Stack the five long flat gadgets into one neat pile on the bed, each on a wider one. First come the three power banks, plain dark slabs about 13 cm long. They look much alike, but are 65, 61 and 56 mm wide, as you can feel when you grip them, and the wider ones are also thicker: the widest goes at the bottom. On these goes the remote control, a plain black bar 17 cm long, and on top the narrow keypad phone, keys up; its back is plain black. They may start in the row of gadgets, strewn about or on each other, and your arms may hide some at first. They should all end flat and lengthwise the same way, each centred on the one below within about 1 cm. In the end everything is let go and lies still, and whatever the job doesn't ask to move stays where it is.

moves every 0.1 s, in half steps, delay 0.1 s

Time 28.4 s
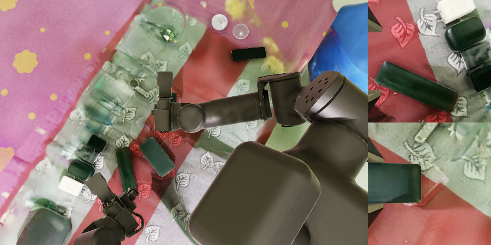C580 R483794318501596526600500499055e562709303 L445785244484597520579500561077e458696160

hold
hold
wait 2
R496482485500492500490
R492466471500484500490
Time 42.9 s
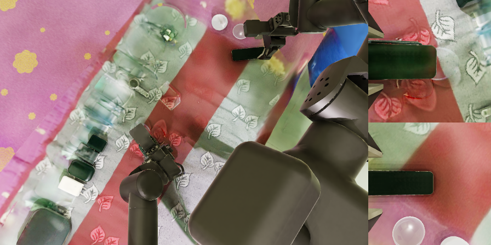C580 R564793374474597498491500600069e602665339 L473793279484597520580501560063e474711192

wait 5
R496512498 L500494500
R492524499 L500490500
R488530497 L500486500
R490528500 L499486498
R493526501 L499484498
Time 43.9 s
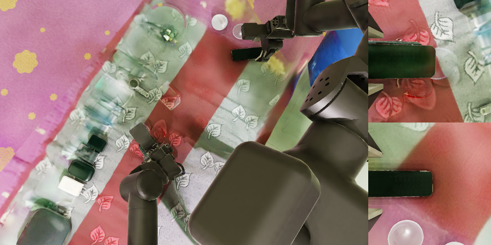C580 R563798373474597498491500600069e600669338 L473791280483597520580501560063e474711192

R498524501 L502484499
R501520502 L502482499
R501516502 L500482497e485496494
R498510501 L500480497e484494492
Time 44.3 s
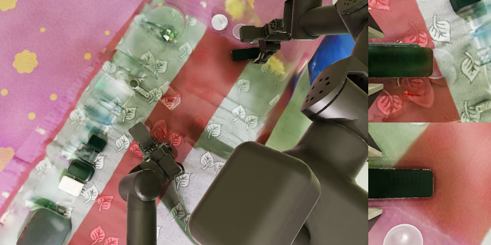C580 R562803373474597498491500600069e597674337 L473787280484597520580501560063e473710191

R498506501 L497480500
R500504500500498500460 L501480502
R500502500500498500460 L500480500
R500500500500500500470 L497482500
